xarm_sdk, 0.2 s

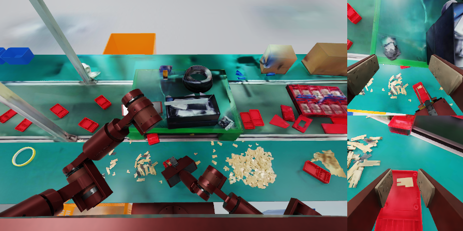R 300 13 31, 57 38 -73, 55 -83 0, 35. L 451 115 239, 42 4 -91, 9 -100 0, 74. Base. Head 0 57. Camera 82 1 798, 54 -1 -84, 0 -100 0
right.set_servo_cartesian([299.7, 12.9, 31.5, -180.0, -43.5, 33.5])
right.set_gripper_position(402)
left.set_servo_cartesian([450.5, 114.7, 239.2, 179.9, -25.0, 5.3])
left.set_gripper_position(850)
base.move(0.0, 0.0, 0.0)
head.move(0.0, 57.3)

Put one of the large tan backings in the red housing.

right.set_servo_cartesian([299.7, 12.7, 31.4, -180.0, -43.5, 33.5])
right.set_gripper_position(458)
left.set_servo_cartesian([450.4, 114.9, 239.1, 179.8, -25.0, 5.3])
head.move(0.0, 57.2)
